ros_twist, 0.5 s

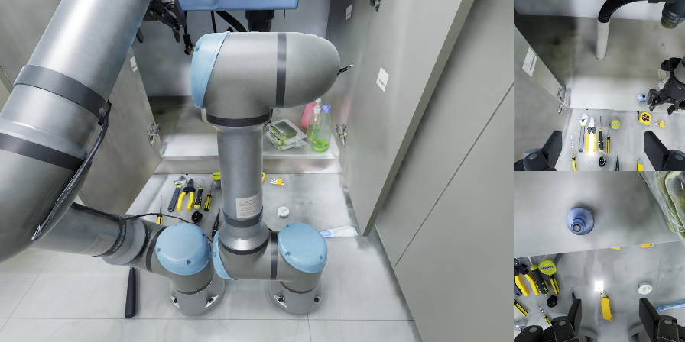R 466 -17 232, -35 4 -94, -11 -99 0, 65. L 369 208 568, 48 2 -88, 2 -100 -1, 88. Camera -344 -41 739, 76 1 -65, 0 -100 -2

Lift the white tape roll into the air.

right_twist: {linear: {x: -0.177, y: -0.156, z: -0.169}, angular: {x: 0.00, y: 0.04, z: -0.49}}
right_gripper: {position: 0.064}
left_twist: {linear: {x: 0.000, y: 0.000, z: 0.000}, angular: {x: 0.00, y: 0.00, z: 0.00}}
left_gripper: {position: 0.088}
